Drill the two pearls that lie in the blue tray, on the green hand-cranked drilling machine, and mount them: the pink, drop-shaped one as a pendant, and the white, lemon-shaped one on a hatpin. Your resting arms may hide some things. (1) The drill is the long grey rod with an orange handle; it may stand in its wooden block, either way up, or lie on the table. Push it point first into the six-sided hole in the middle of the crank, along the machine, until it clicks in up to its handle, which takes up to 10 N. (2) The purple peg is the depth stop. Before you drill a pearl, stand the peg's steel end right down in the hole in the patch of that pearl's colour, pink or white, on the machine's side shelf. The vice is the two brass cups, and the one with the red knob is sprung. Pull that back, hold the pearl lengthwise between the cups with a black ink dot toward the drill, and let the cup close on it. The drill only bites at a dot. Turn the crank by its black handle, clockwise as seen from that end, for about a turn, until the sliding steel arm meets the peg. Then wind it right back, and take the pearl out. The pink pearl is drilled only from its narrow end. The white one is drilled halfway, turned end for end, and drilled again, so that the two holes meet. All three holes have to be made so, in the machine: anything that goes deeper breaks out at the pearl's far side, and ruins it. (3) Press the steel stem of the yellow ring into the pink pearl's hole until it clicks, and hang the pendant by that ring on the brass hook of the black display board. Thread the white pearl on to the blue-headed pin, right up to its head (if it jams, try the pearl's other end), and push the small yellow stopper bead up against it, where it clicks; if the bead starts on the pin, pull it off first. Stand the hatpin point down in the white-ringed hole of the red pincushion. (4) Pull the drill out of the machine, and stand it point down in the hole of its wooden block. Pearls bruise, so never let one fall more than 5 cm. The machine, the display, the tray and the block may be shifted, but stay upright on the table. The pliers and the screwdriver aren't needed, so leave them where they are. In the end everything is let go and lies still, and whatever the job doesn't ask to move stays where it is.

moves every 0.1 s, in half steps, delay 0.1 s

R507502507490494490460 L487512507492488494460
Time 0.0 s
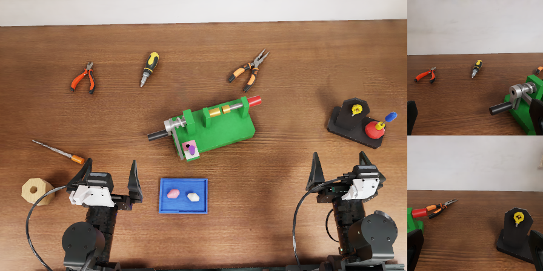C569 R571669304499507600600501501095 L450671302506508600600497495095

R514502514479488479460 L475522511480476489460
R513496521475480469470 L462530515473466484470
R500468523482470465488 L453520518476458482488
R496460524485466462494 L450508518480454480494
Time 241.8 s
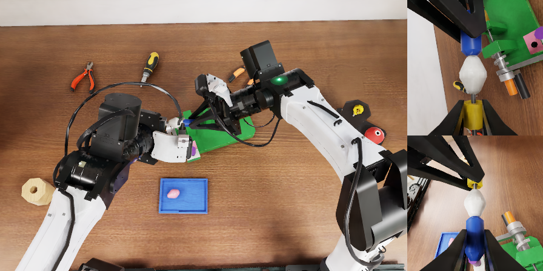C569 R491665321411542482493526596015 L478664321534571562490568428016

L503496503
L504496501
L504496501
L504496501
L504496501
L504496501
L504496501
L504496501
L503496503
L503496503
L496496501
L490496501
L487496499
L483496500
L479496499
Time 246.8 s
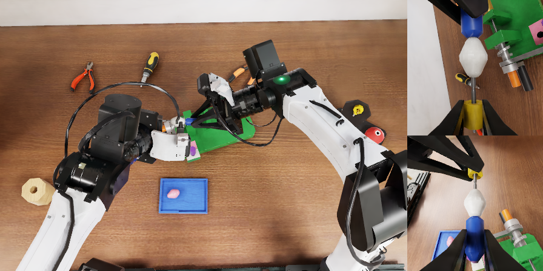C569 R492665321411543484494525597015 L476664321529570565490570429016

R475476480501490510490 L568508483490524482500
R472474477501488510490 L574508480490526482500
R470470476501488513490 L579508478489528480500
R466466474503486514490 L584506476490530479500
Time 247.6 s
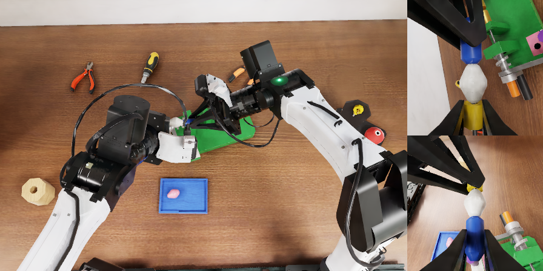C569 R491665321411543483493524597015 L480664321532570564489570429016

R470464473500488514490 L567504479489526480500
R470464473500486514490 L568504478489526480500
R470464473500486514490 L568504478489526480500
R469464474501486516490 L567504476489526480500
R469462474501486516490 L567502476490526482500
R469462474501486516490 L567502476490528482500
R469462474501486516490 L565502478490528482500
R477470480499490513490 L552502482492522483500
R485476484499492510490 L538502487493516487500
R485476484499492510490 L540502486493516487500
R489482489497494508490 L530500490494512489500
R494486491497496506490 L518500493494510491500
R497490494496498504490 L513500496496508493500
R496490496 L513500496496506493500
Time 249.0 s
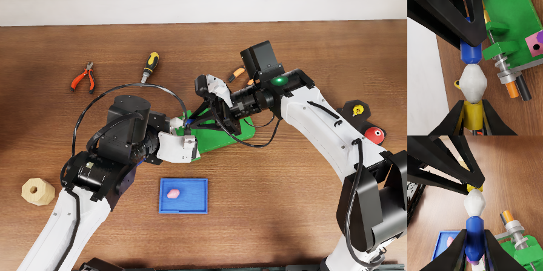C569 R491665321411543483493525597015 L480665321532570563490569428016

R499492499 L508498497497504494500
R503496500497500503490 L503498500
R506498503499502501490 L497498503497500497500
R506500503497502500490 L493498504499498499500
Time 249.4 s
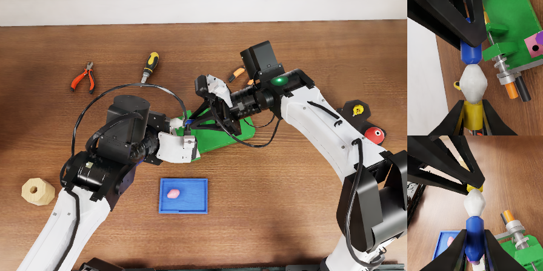C569 R491666321411543483493525597015 L480665321533570563490569428016

R508502503 L489498506499496501500
R506502503 L489498506
R506502503 L489496506
R506502503 L490496507
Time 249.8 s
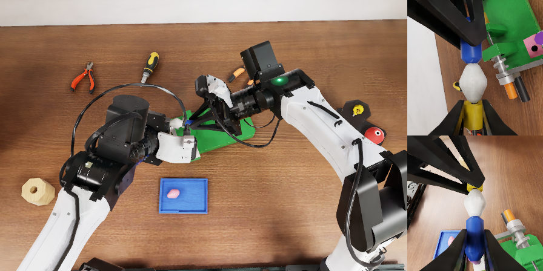C569 R492666320412543483494526596015 L480665320533571562490568428016

R506502503 L490496507
R506502503 L491496506
R506502503 L490496507
R504502504 L491496506
R504500504 L493494507
R504500504 L497494506
L501496504
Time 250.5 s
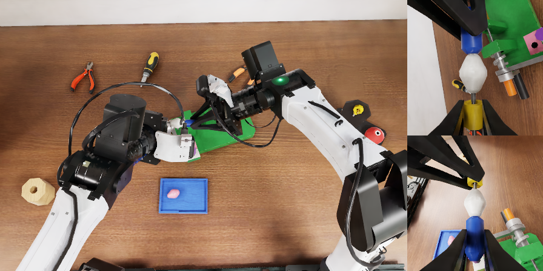C569 R492666321411543483494526596015 L479665321532571562491568427016

L503496503
L503498500
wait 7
L510500499500504497500
L517500497500506494500
R494496497 L523502497499508493500
R493494496501498501490 L527504496500508492500
R493492496 L531504497499510490500
R492490494501496504490 L537506494497512489500
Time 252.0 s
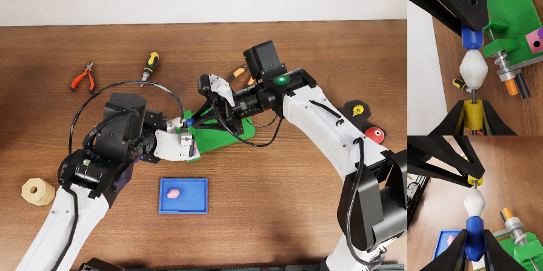C569 R493666321411543483494526596015 L479665321532571563491568428016

R492490494 L535508493496512487500
R489488491503496503490 L538508490496512487500
R487486490503494506490 L541510490494514486500
R487486490503494506490 L540510489494512486500
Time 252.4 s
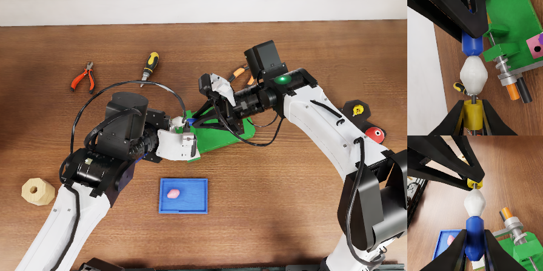C569 R493666321411543483495526596015 L480665322534570562490568428016

R487486490504494504490 L534508489496510487500
R487486490504494504490 L530508490494510489500
R487486490503494506490 L530508490496510490500
R487486490503494506490 L530508490496510490500
R487486490503494506490 L530508490496510490500
R487486490503494506490 L527508490496510490500
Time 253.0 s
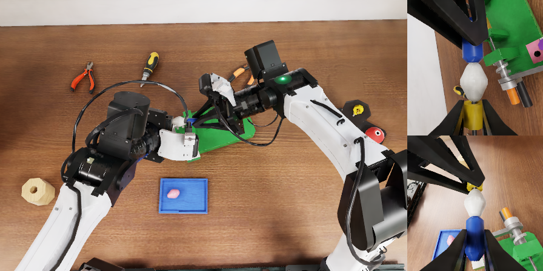C569 R493666322411542483495526596015 L482665322536570562490568428016

R486486489501494504490 L525508489496510490500
R486486489501494504490 L524508487494510491500
R486486489503494506490 L523506489494510491500
R484484490503494506490 L523506489496508493500
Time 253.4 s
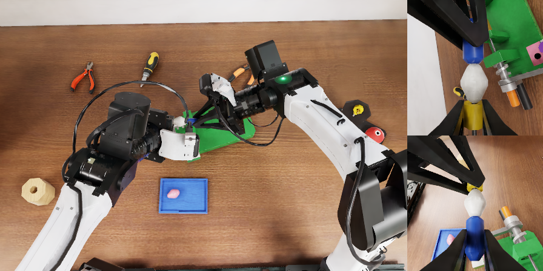C569 R493666322411543484495526596015 L482665322537570562491568428016

R484484490503494506490 L523506489496508493500
R487488493501496504490 L516504490497508494490
R492490494 L510504493496506496490
R492490494 L510504493496506496490
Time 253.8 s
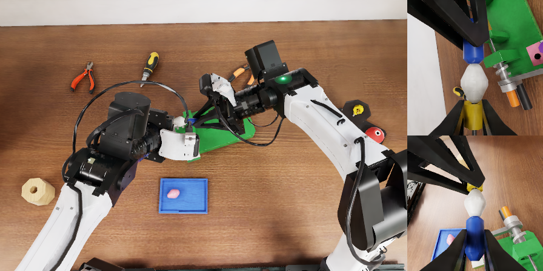C569 R493666322411543484495526596015 L482665322537570562492568428015

R493492496501498501490 L506504494497504497490
R496496499 L500504497499502499490
R496496499500500500490 L499504496
R496496499 L499504496499502499518
R496496499 L500504497499502499518
R496496499 L497504497499500499513
R500496503 L490508499
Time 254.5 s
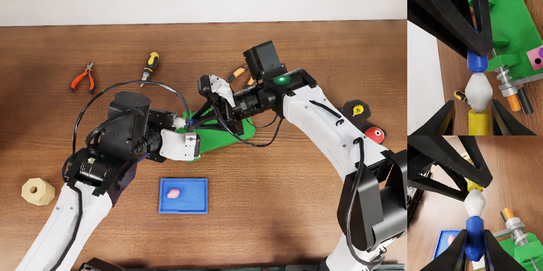C569 R493666321411543482493526596015 L483665322540569561492569428031

R503498506 L487508499499496504500
R503498506 L487508499499496504500
R503498506 L489506500
R503498506 L490504501
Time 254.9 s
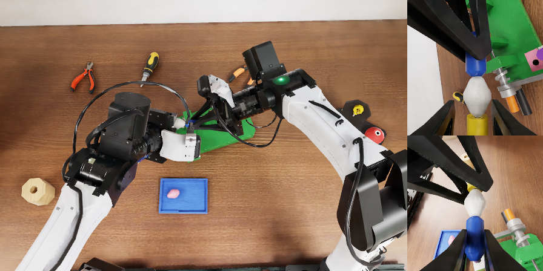C569 R492666321411542482493526596015 L484665321540569560491568427031

R503498506 L492502500
R503498506 L493502499
R503498506 L494502500
R501498504
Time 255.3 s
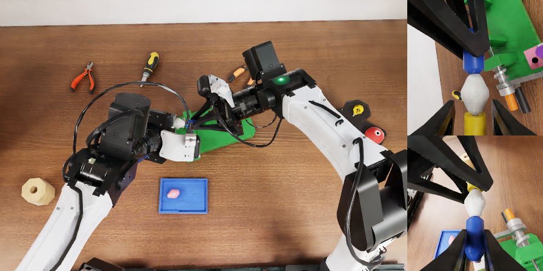C569 R492666321411542482493526596015 L483666321539570560491568427032

R501498504
hold
hold
hold
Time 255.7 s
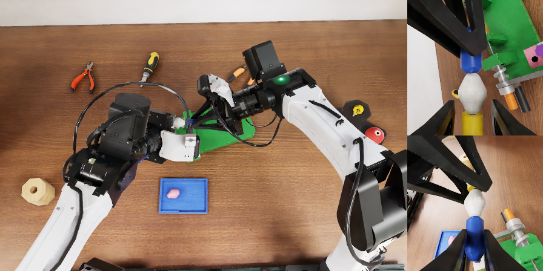C569 R492666321411543483494526596015 L483666321538570560491568427032

hold
hold
hold
R531502503503498489490 L490482482497502506512
R561504507504498476490 L480468466494506511512
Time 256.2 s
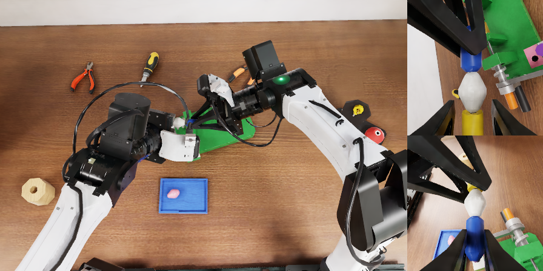C569 R493666321412544482494528596015 L482667320538571559491567426035

R566508516511496475490 L480450472500506511506
R575516527520494472490 L490448476501510516500
R585526526517494466490 L497464469496512521500
R573530517516492468490 L504468476499512521500
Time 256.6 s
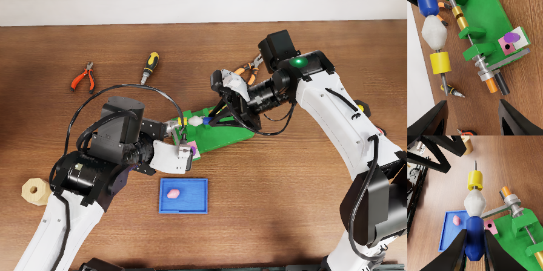C569 R504664321419556483499529596015 L478664312533579552483559421043

R576530517516490465490 L514474475500516523500
R582530514513488462490 L518482470497516525500
R576528514510490465490 L520486475497514523500
R581530516510490465490 L527498490496514524500
